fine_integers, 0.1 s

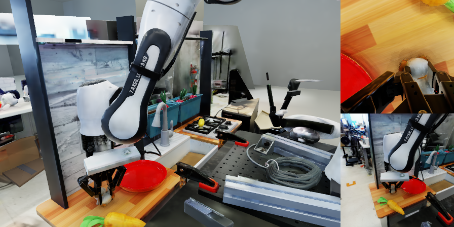R 573 206 18, 0 0 -100, 32 95 0, 26. Camera 107 522 440, 56 -78 -29, -81 -58 0
57260,20616,1754,5083,30980,18,2633

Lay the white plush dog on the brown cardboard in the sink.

57106,20450,3439,5087,31052,44,0
